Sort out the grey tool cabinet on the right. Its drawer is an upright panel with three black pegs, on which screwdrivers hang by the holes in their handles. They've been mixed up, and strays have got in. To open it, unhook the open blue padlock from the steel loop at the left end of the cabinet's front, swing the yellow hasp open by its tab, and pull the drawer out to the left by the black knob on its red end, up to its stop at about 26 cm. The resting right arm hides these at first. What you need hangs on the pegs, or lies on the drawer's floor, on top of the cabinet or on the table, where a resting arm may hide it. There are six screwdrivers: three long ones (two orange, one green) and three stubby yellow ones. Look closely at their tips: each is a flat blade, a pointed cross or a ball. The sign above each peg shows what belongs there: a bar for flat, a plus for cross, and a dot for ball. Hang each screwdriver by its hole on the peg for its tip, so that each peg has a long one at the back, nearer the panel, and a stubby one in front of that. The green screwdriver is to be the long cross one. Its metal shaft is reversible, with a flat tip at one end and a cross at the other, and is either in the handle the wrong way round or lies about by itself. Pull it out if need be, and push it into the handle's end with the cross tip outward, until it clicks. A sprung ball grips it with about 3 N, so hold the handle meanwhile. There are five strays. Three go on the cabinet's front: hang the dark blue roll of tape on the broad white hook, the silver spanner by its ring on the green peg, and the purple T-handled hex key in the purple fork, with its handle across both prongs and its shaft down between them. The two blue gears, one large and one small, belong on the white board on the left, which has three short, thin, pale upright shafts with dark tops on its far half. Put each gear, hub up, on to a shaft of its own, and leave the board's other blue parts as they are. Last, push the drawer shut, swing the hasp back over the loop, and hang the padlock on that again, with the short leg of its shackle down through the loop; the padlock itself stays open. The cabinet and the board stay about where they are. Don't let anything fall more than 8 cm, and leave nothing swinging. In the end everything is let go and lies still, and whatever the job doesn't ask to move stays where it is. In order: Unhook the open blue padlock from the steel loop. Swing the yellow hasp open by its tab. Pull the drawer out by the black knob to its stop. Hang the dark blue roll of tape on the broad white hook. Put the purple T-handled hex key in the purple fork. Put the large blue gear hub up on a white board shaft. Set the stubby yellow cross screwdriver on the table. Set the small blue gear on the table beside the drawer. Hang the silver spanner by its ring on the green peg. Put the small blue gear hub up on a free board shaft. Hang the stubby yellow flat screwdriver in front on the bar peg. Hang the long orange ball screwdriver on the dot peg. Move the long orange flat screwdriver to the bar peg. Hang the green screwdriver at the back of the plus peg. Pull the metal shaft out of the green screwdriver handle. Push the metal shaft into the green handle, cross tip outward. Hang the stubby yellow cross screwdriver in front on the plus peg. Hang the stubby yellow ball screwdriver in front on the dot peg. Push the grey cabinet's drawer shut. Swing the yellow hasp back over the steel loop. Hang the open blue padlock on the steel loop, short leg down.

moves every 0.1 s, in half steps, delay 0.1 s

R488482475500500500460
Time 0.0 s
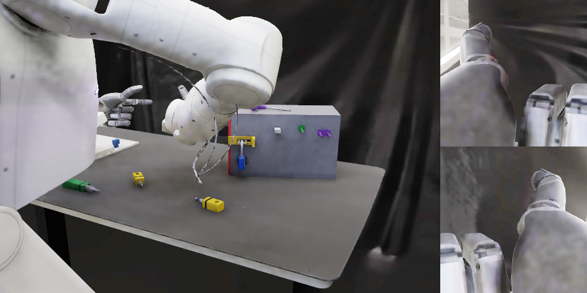C517 R479554535445482582444436448094e510515416 L444555552599484499510555583097e330514513

R475466450500500500460
R474462444500500500469
R476462444500500500484
R486478469500500500495e502502464
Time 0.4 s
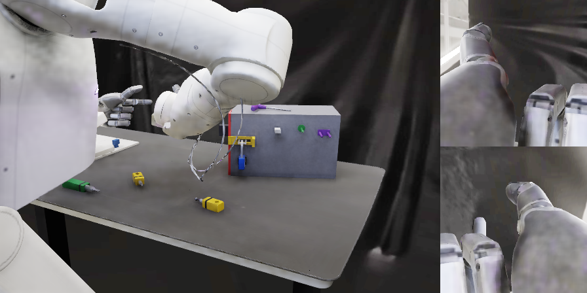C517 R473546523445482581444435448035e512513409 L444555552599484499510555583097e330514513

R499494492e497510484
hold
hold
hold
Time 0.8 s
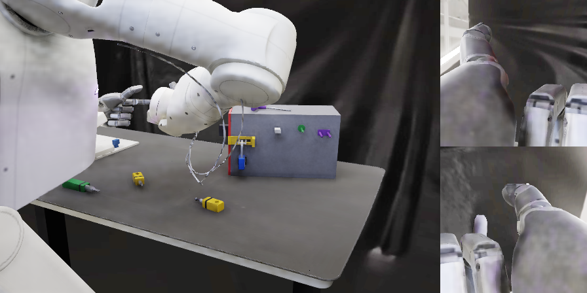C517 R473545522445482581444435448035e513512405 L444555552599484499510555583097e330514513

hold
R502504500e500498500
R510508497494502506500e502494496
R519514491487504513500e507484490
R527522484483506517500e509476489
R533526478478508523500e509472483
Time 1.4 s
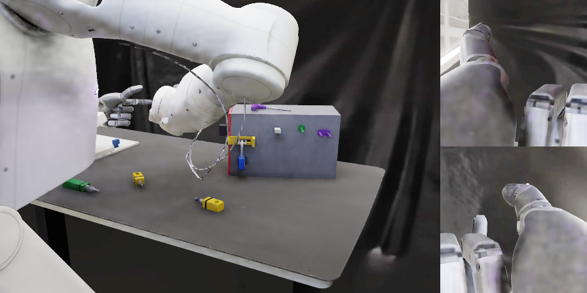C517 R477548520449485585448427456035e514509403 L444555552599484499510555583097e330514513

R540528473476510529500e510468477
R544530467474512534500e510464475
R547530461473514538500e508464470
R545528455475518540500e506466466
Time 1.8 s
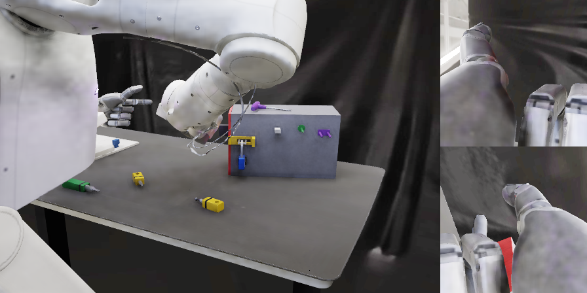C517 R485554514458490590464411474035e516503399 L444555552599484499510555583097e330514513

R541524453477520543500e504466464
R539520450479522545500e500470462
R535516450483524547500e498472462
R529512454485524545500e496476464
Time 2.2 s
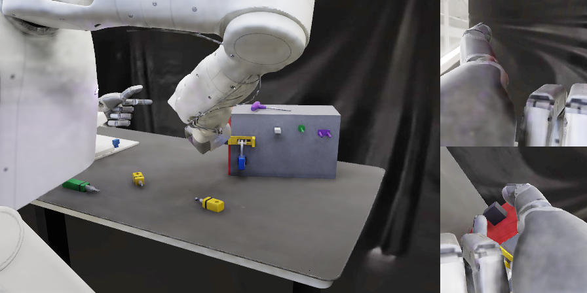C517 R493560504476495597494400493035e516496391 L444555552599484499510555583097e330514513

R523506459489524543500e494482464
R516504463493522542500e494486468
R514502469496520536500e494490472
R510500477496518528500e494494476
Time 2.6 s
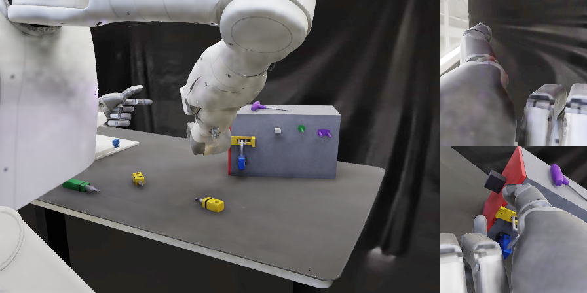C517 R498561494496498600529404499035e515492384 L444555552599484499510555583097e330514513

R505500482497512522500e495496484
R505498490499506512500e497496490
Re500498498
hold
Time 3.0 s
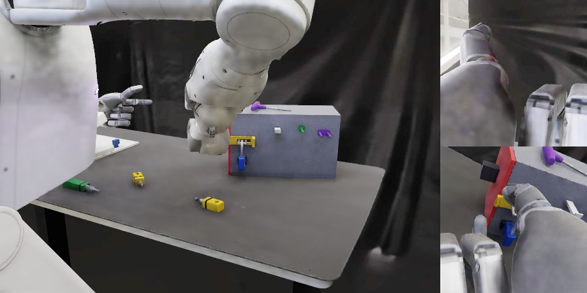C517 R499561492502500600538408499035e514492381 L444555552599484499510555583097e330514513

hold
hold
hold
R504508500498502504500e502502504
R516532497487504513500e501504508
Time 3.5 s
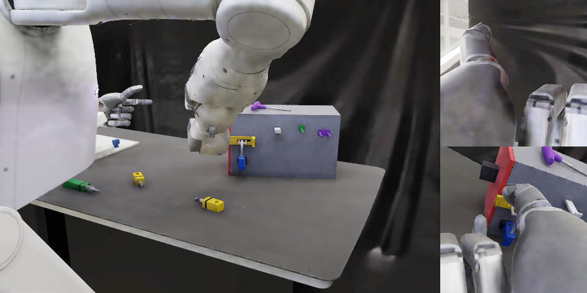C517 R500562492503500600539408499035e515492381 L444555552599484499510555583097e330514513

R529558490474508526500e503510512
R533572484467514540500e503514516
R531572484464518554500e503520520
R523562485468522564500e503526520
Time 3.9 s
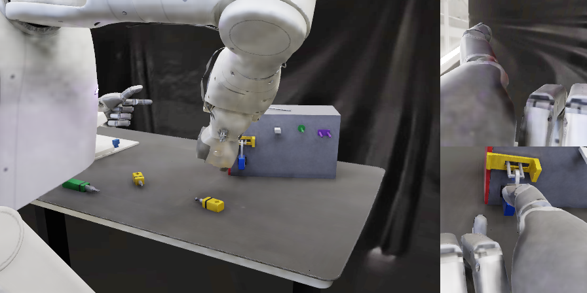C517 R506574489508521597561422512035e515494384 L444555552599484499510555583097e330514513

R517546489475526573500e499530518
R512526497483530577500e497534516
R514508505491530574500e495532512
R515496509498528566500e495530510
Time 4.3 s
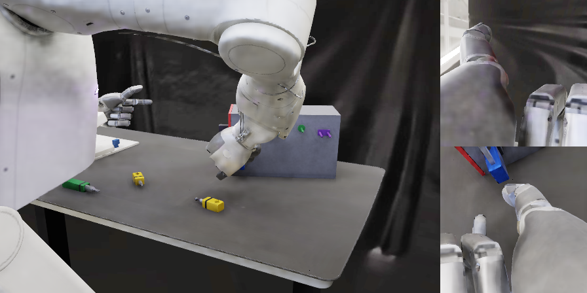C517 R510582488509542590595468505035e515500387 L444555552599484499510555583097e330514513

R515490509501524550500e496524504
R510492505502514528500e498514502
R502498500501504510500e500504500
hold
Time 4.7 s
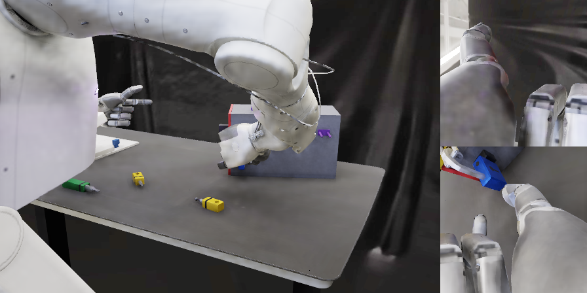C517 R512580490509544589600499491035e514505388 L444555552599484499510555583097e330514513

hold
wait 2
R502500506496498500500
R505500514494498500500
R505498516496498498500
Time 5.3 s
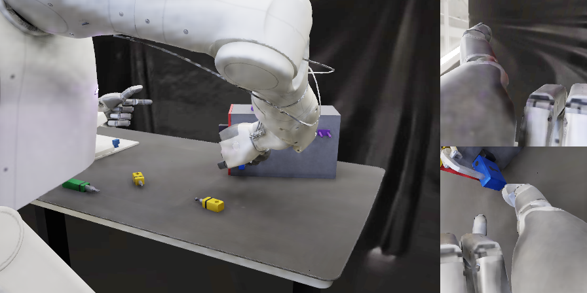C517 R513580491508546588600499492035e514505390 L444555552599484499510555583097e330514513

R505498514496496498500
R505502516
R501508518
R499508516
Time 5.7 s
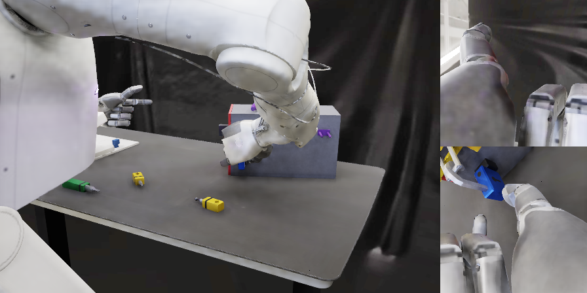C517 R513581494507548588600498493035e514506393 L444555552599484499510555583097e330514513

R501506512
R501506512
R501506512
R501504510
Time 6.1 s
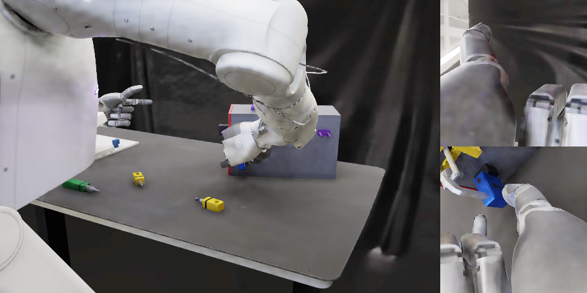C517 R514583497507548588600498493035e514508396 L444555552599484499510555583097e330514513

R501504508e503494514
R499504508e503492514
R501502510
R501502508
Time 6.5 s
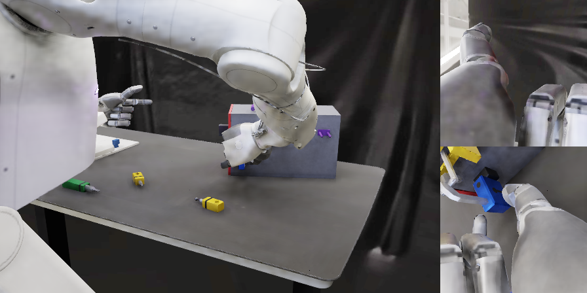C517 R514584499507548588600498494035e515507399 L444555552599484499510555583097e330514513

R500502506
R500502506
R502502506
R502502506
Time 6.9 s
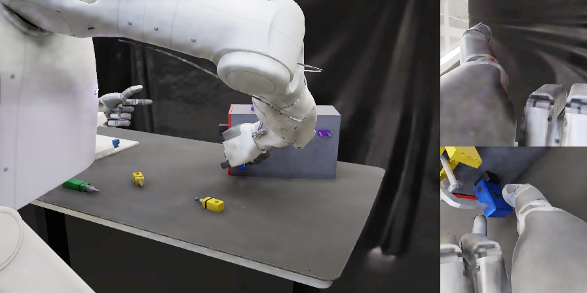C517 R514584500507548588600498493035e514508400 L444555552599484499510555583097e330514513

R500504506
R500504506
R500504506
R500504506
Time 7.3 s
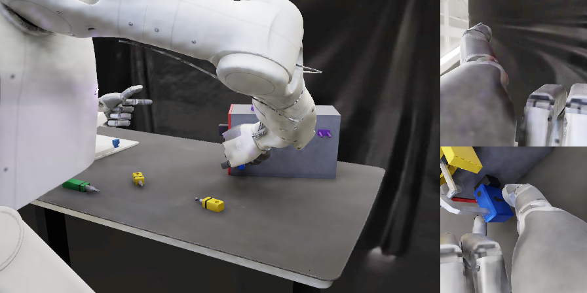C517 R514585501507548588600498493035e514509401 L444555552599484499510555583097e330514513

R500504506
R500502504
R500500502500500500465
R500500500500500500465
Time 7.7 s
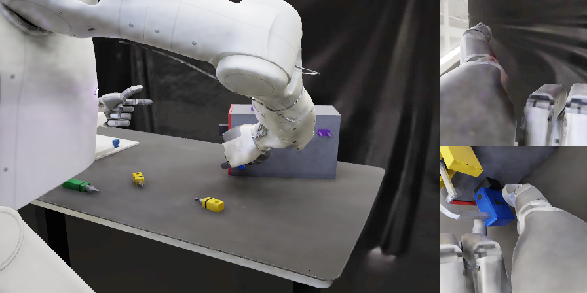C517 R514585502507548588600498493013e514509402 L444555552599484499510555583097e330514513

R500500500500500500491
R500500500500500500491
R500500500500500500491
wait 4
R502492500
R502484500
R504478500
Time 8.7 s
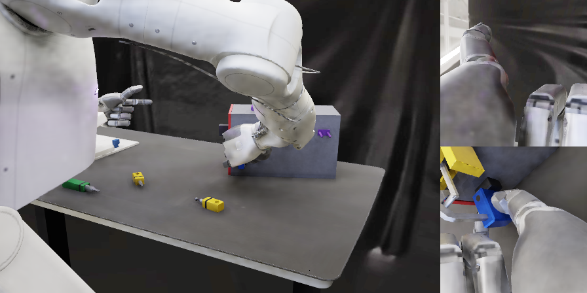C517 R514584502506548588600498494013e514509402 L444555552599484499510555583097e330514513

R504480500
R504480500
R504480498
R503486490
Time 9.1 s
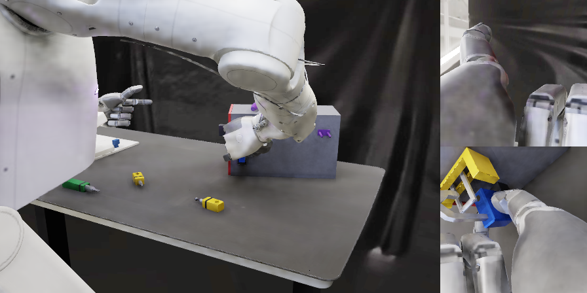C517 R514579502506548588600498494013e515507400 L444555552599484499510555583097e330514513

R501494482
R501498480
R501500486
R501500488
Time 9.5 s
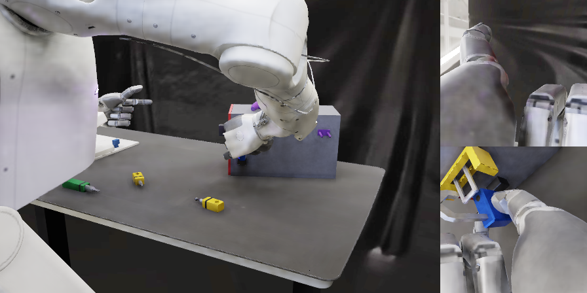C517 R514579499506548588600498494013e515505397 L444555552599484499510555583097e330514513

R501498486e502486494
R501498486e502484494
R501496490
R501498490
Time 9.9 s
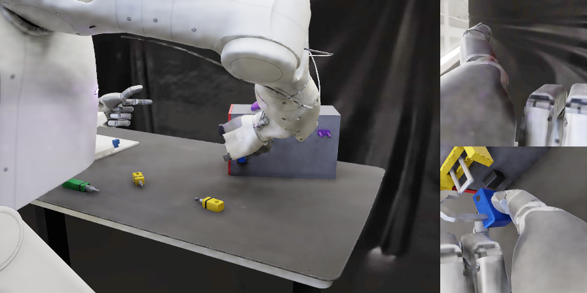C517 R514578496506548588600498494013e515503395 L444555552599484499510555583097e330514513

R502498494
R495490482
R486480469
R493486480
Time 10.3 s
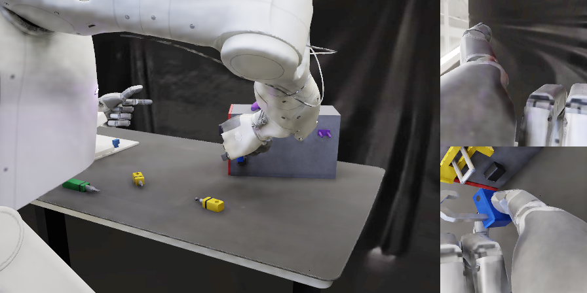C517 R513577493506548588600498494013e515502393 L444555552599484499510555583097e330514513

R500496496
hold
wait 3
R520504501500508502491e500506500
R568516502502524506491e496518502
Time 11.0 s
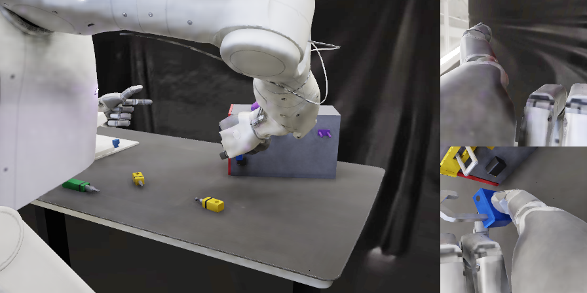C517 R513576491507548587600499492013e515501390 L444555552599484499510555583097e330514513

R617532494503542512491e492534501
R642542475503554514491e488540497
R629542460503550512491e488536493
R586528466501532508491e490524495
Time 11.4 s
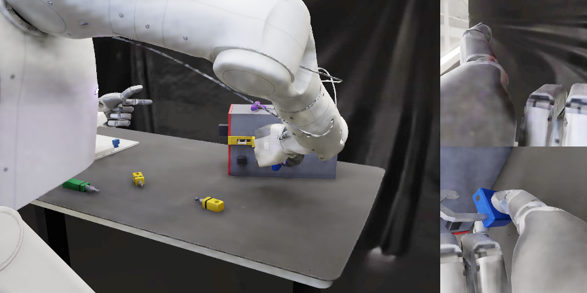C517 R538582488531548582592507461013e514507390 L444555552599484499510555583097e330514513

R531512484500512504491e496510498
R502502498
hold
hold
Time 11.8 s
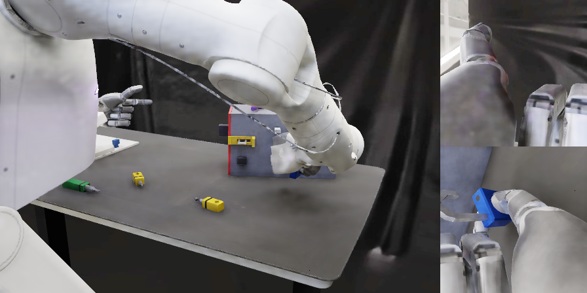C517 R546585485538548579587510452013e513511390 L444555552599484499510555583097e330514513

hold
R514502501500504498491e500504502
R546504501502512494491e495516512
R580510499505520492491e493530522
R599518488507528492491e488538529
R592526476504530494491e486538527
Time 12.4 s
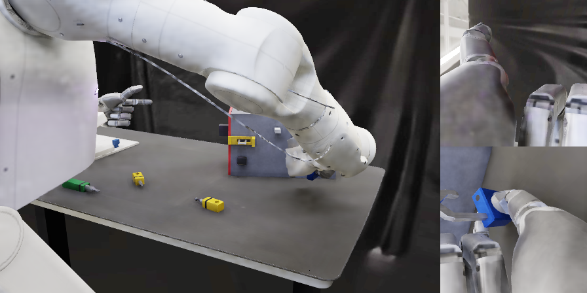C517 R559586484549544575581507442013e512514393 L444555552599484499510555583097e330514513

R572528471502526496491e487532521
R541522479500516498491e491522513
R515510491500506498491e496508504
hold
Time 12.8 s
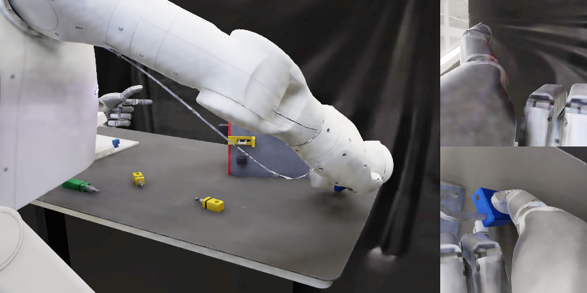C517 R572591480562542567571506430013e509520397 L444555552599484499510555583097e330514513

hold
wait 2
R500502500
R500506500
R500508500500502500491
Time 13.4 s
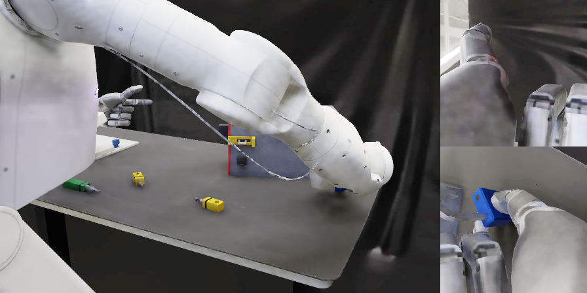C517 R572592479562542567571506430013e509520397 L444555552599484499510555583097e330514513

R500508500
R500506500500502502491
R500506500
R500506500
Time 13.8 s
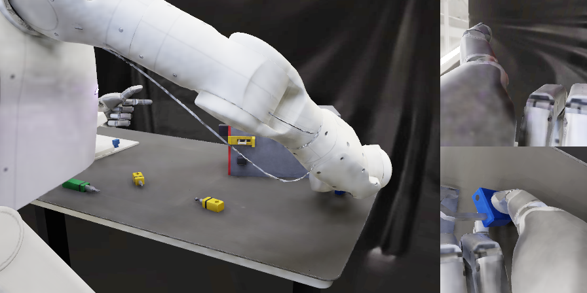C517 R572593479563542566570506429013e509521398 L444555552599484499510555583097e330514513

R498504502
R498506502
R500508500
R500506500
